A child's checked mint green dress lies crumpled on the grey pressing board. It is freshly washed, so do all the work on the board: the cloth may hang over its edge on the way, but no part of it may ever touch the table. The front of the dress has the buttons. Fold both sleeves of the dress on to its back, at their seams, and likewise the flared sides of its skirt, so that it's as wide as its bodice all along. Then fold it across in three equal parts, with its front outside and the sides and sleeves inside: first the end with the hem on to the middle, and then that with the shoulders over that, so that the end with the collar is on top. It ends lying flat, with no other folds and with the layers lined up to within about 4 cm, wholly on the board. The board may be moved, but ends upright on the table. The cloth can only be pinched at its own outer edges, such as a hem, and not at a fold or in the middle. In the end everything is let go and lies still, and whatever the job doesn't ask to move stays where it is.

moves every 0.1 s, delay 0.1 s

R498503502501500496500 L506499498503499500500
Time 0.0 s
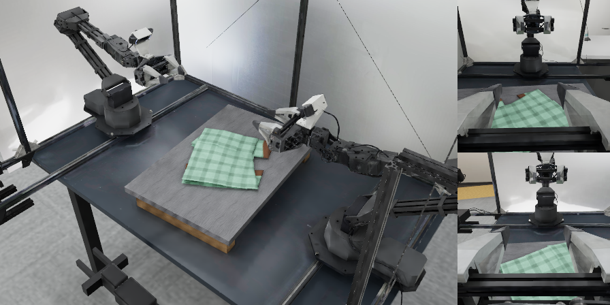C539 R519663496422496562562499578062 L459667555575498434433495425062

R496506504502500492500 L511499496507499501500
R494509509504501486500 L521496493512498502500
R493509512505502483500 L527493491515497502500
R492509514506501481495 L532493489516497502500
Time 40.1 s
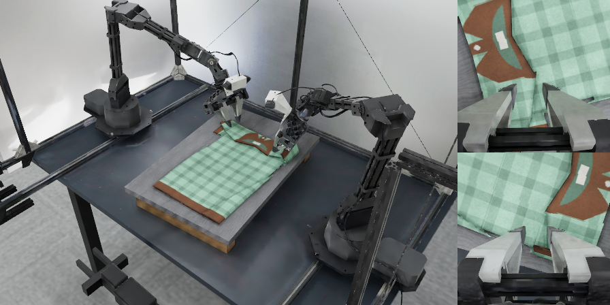C539 R534711525456588516530497595025 L503709555528587460419500442029

R500504502 L494511499500501503500
R499504501 L495512498500500504500
R499503501 L495511498499500504500
R499503500 L496511497499500504500
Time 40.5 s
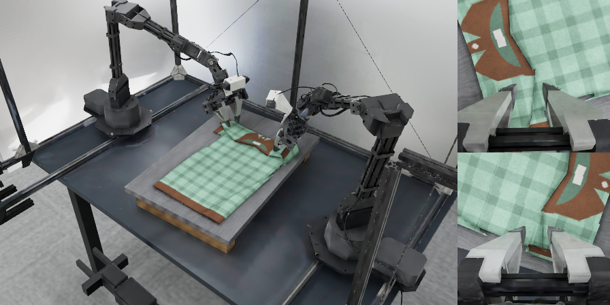C539 R534712526456588516529497596025 L503709556527588461418500443029

R498503500 L496511498499499503500
R499503500 L496511498500499503500
L498509498
L499507499
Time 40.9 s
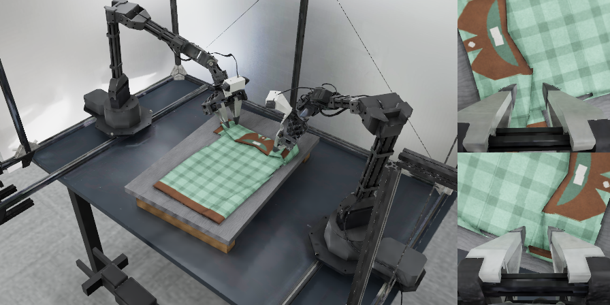C539 R534712526456588515529499596025 L502711556526588460418499442029

L499504499
L499502499
L499501499
hold
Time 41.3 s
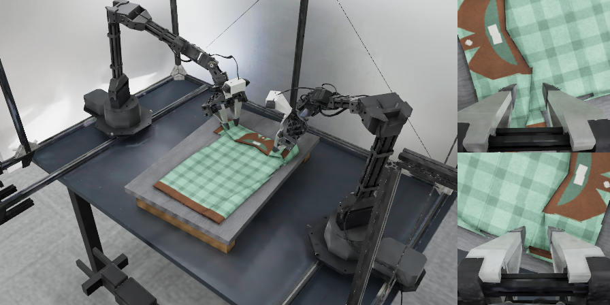C539 R534712526456588515530499596025 L502712556526588461419498442029

hold
R498506506500502500500
R496512512500505501500
R498519511500505500500
R501522506500503500500
R509514497
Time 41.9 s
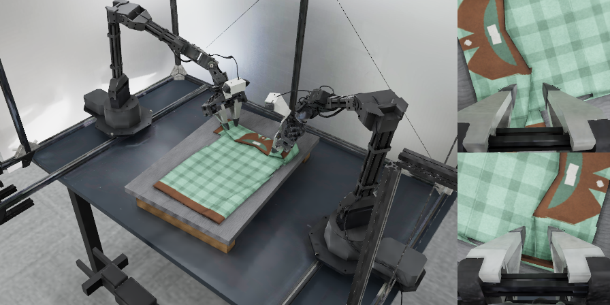C539 R533717530456588518534498594025 L502712555526588461418498442029

R516506489
R521500486
R522497485
R522499486
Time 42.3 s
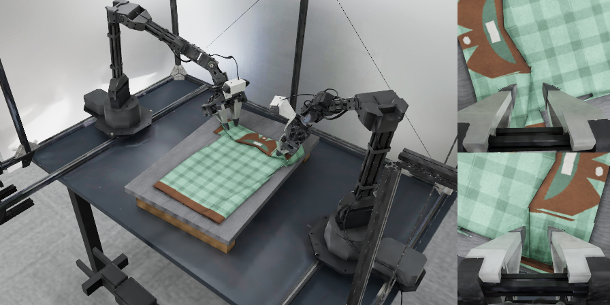C539 R539718528456588518534498594025 L502712555526588461418498442029

R522502487
R523504489
R523506489
R523508490
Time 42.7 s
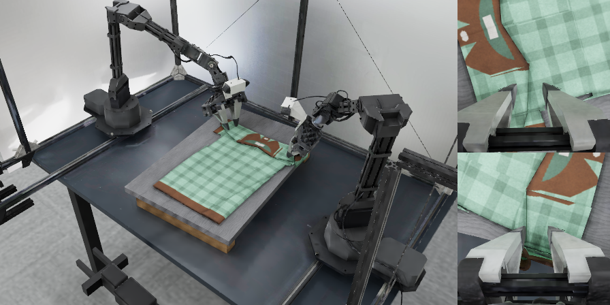C539 R547718525456588518534498594025 L502712555526588461418498442029

R523509491
R511497493
R498484494
R482479497
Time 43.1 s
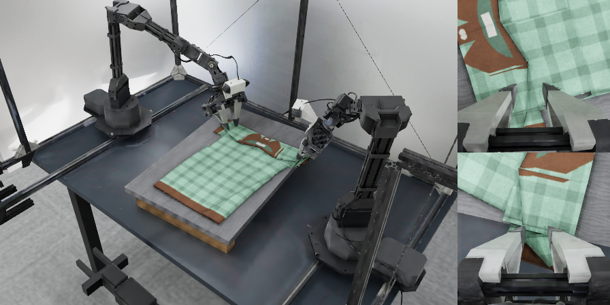C539 R553718524456588518536499593025 L502712555526588461418498442029

R472477502
R469486504
R473493504
R479498504
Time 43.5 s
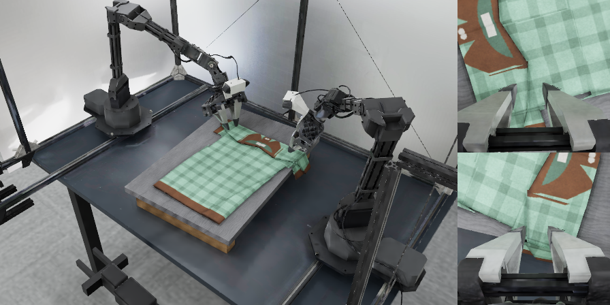C539 R544712526456588518535499594025 L502712555526588461418498442029

R483500503
R488500502
R489500501
R490501501
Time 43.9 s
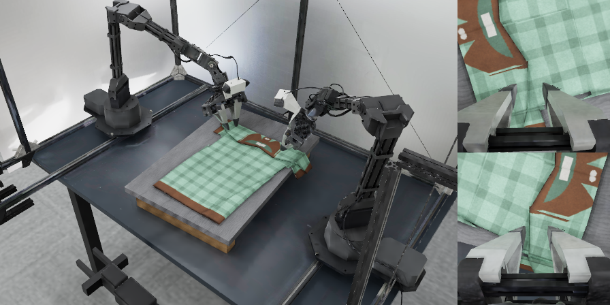C539 R540712527456588518535499594025 L502712555526588461418498442029

R490501501
R489501501
R489501501
R491501500
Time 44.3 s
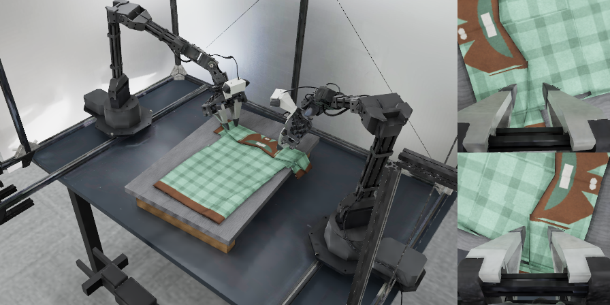C539 R537712528456588518535499594025 L502712555526588461418498442029

R494500500
R497500500
R498500499
R498500498
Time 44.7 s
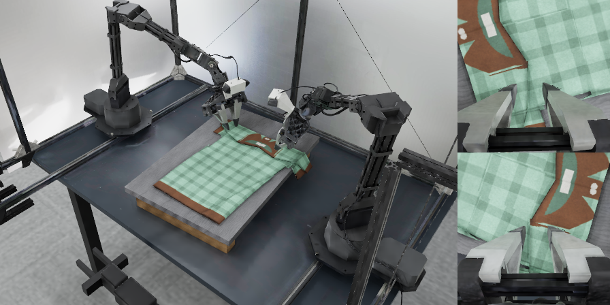C539 R536713528456588517535499594025 L502712555526588461418498442029

R498500498
R498500498
hold
hold
hold
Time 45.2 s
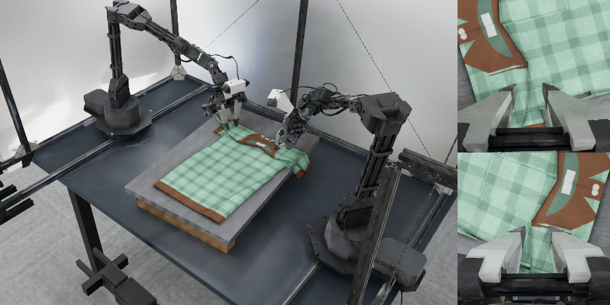C539 R535713528456588517534499594025 L502712555526588461418498442029

R506505497500501500500 L504506501499501500500
R512511494500503500500 L506512501500503500500
R512511494 L506510502
R511512495 L507509503
R509513496 L507509504499500499500
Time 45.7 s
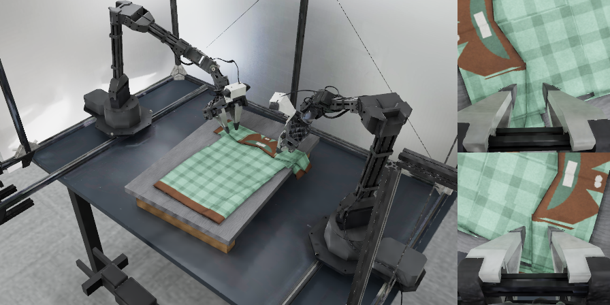C539 R537715527457588518536498593025 L503715555524589460416497445029

R508514496500502500500 L507510504
R508514496 L506509504
R506511496 L503506504
R505511497 L502506503
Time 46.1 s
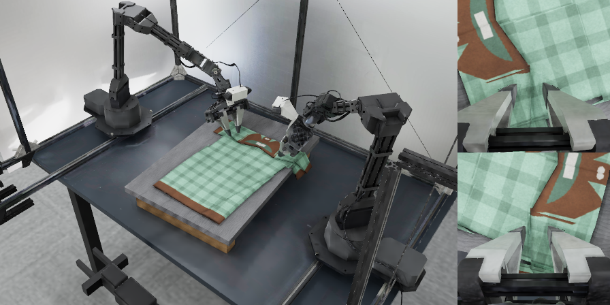C539 R539718526457588520537497593025 L504718555524588459416497446029

R503511497 L502508503
R503513497 L502508504
R504514497 L502508504
R503512497 L502507504
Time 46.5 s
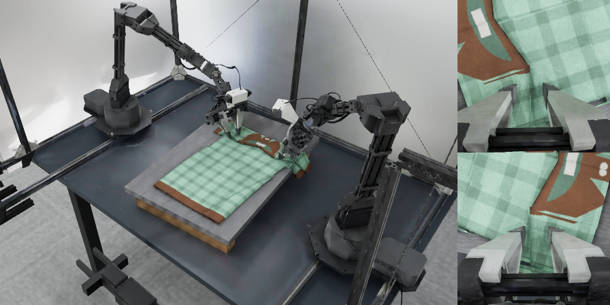C539 R539721526457588520537497593025 L504721555524588459416497446029

R503509497 L502505504
R504507497 L501503503
R504506496 L500502504
R503506496 L500502503
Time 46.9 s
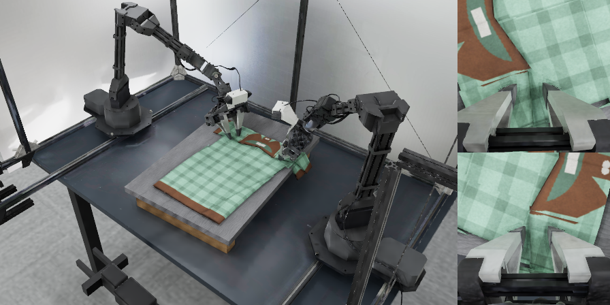C539 R539722526456588520537497593025 L504721555524588459416498445029

R503504497498501500475 L500503504500500501472
R503504497499501500475 L501503504500500501472
R503505497499500499486 L500502502500500501485
R504504498499500499488 L500502502501500501489
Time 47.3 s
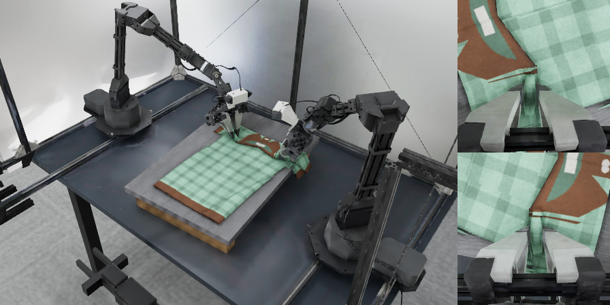C539 R539722526456587520538498593012 L504721555525588459416498445012

R503504498499500499488 L500501502501500501489
R503504498499500499489 L500501502501500500489
R503503499
R503503499
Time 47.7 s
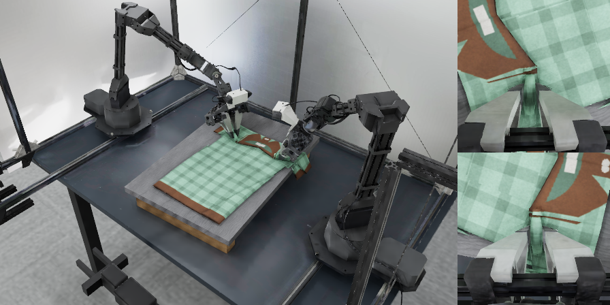C539 R539722526456587520538498593012 L504721555524588459416498446012

R503503499
R503503499
R503503499
R503503499
R503503499
R503503499
R503503499
R503503499
R503503499
R503503499
R503503499
R499495502497499502490 L496494503496499501490
R496488506496498505490 L493488506493497501490
R492479514495498510490 L490477512488494500490
R488469523497498515490 L488468516484492499490
R487464531498500518490 L493462518481490498490
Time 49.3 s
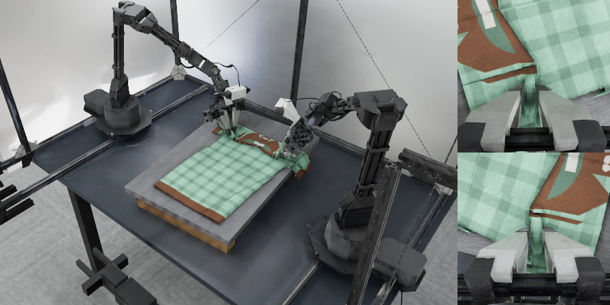C539 R538718528448584513535508593012 L501718560524584451420489442012

R490462534497502519490 L498460519480488497490
R498464536498506518490 L505462521482486497490
R504466536498508517490 L510465522484485498490
R511472536496511515490 L515472525485486500490
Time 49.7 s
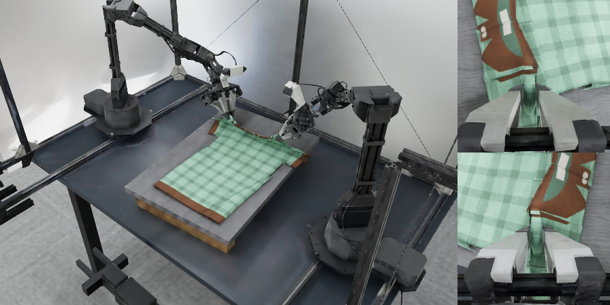C539 R538709539433573512539521590012 L501709569533573440430476432012

R515477537493512513490 L519478527484486502490
R517486537491512511490 L522486528485487505490
R518492537490512510490 L525494530486488506490
R518501535489511508490 L524503527488489508490
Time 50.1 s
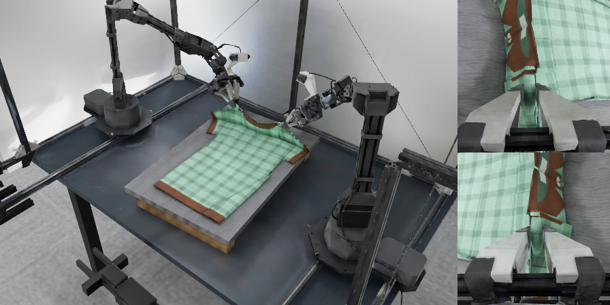C539 R545707550426566513548538579011 L507707579538565434445458427012

R518506534489510506490 L523509526489490509490
R513506527492507504490 L519509520492493507490
R510504522495505502490 L516507515495495505490
R507499515498503501490 L510501509497497502490
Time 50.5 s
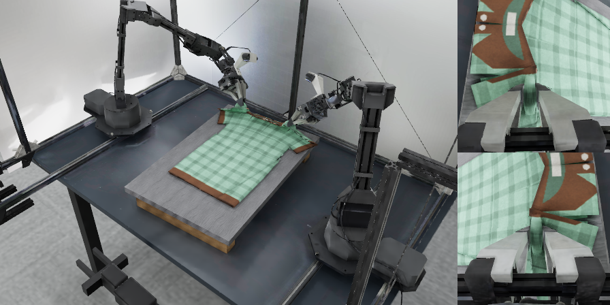C539 R549713558423563511552552568011 L512712586537563431458445427011

R506494510 L506497505
R506491507 L504494503
R506490506 L504493503
R505490506503501500517 L504493503500500498518
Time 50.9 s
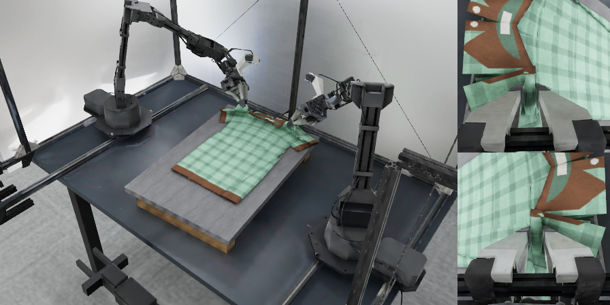C539 R549714559423563510553553567011 L513713587536563431460444428011

R505490505503501500517 L504493503500500498518
R504492505502501500513 L503495502500499498513
R497492503 L502495498
R495493501 L502495496
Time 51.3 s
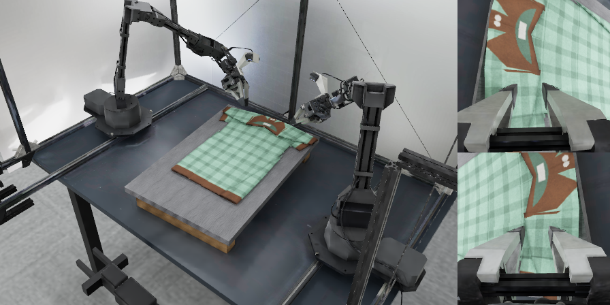C539 R552713561424564513555552565027 L514713589538562432461444427028

R494495500 L501496496
R494496499 L501496497
R502488499502502498500 L498488502504499498500
R509480498504505495500 L494480508507497499500
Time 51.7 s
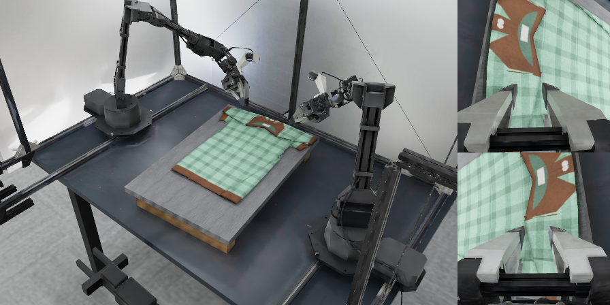C539 R551711561424564513554552566027 L514712589538563432460445427028

R512482494500510492500 L490481508508491502500
R511492488495514490500 L487489505508486506500
R507502485491516490500 L484500499507483509500
R503507483490517491500 L483506495506482511500
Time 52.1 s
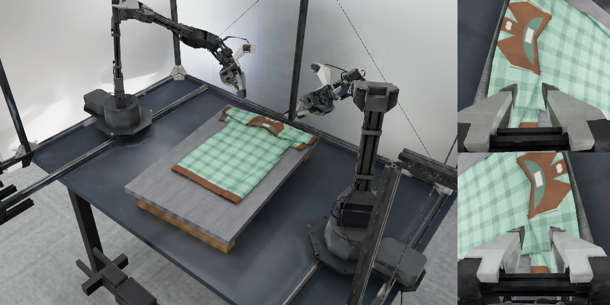C539 R555705559434572522569547555027 L511705591545570444475450417028

R499510481489517491500 L484508494505482511500
R499511481489517491500 L484509496506483511500
R500511482489517491500 L484510496506483511500
R501511482489517491500 L484510496506483511500
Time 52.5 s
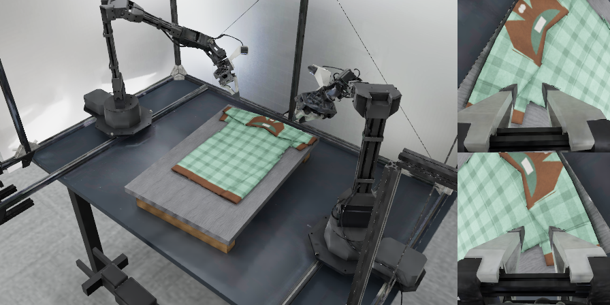C539 R554706554446581525583546532027 L505706588546579459502452412028

R501511482489516491500 L484510496507483511500
R501512482489516491500 L485509496507483511500
R501512482489516490500 L485509497507483511500
R502512482489516490500 L484510497507484511500
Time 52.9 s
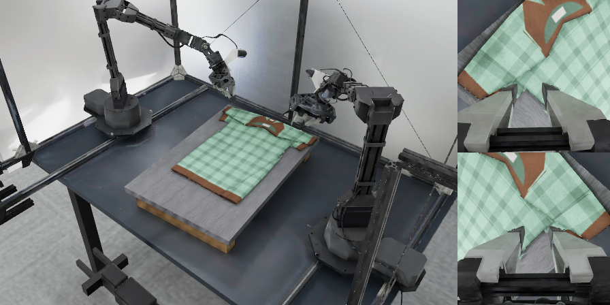C539 R553708548460588524592540506027 L501708585542587474529459414028

R502512482489516490500 L484509498507484511500
R502512483489516490500 L484509498507484511500
R502512482489516490500 L485508498507484511500
R502512482488516490500 L487506498507484511500
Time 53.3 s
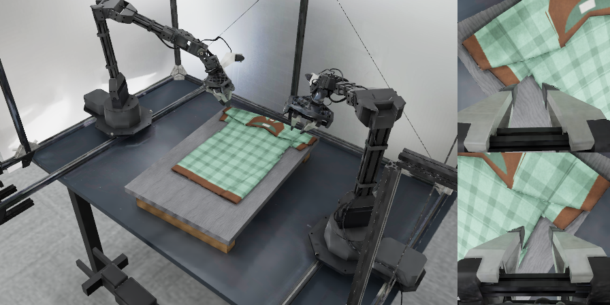C539 R553709543474594520593530481027 L494710583534593487553470421028

R502513481488515490500 L489506497507483511500
R503513482488516490500 L488508497507483511500
R503511484489515490500 L488509497507484511500
R503510486490513491500 L490509499507485510500
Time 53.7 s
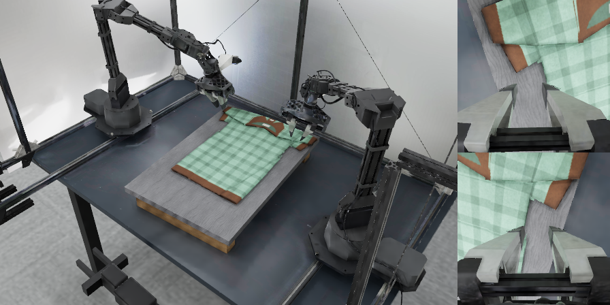C539 R553711536486599510589517457027 L490710580524597498573481434028

R503509491492510492500 L493508500506489508500
R503509494493508493500 L494508501505491507500
R502510494493508494500 L494507500505491507500
R503510494493508494500 L494508500505491507500
